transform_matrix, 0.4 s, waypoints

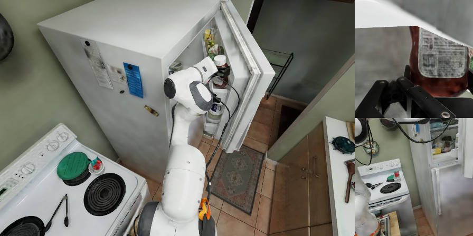R 62 -741 622, -36 -91 -21, 93 -32 -20, 72. Camera -2 -45 1056, 24 -59 -77, -93 -38 1
matrix: -0.118 0.925 -0.360 0.062 0.270 -0.319 -0.908 -0.741 -0.956 -0.204 -0.212 0.622; gripper: 0.072

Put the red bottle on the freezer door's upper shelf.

matrix: -0.123 0.927 -0.354 0.065 0.259 -0.314 -0.913 -0.741 -0.958 -0.204 -0.202 0.623; gripper: 0.033
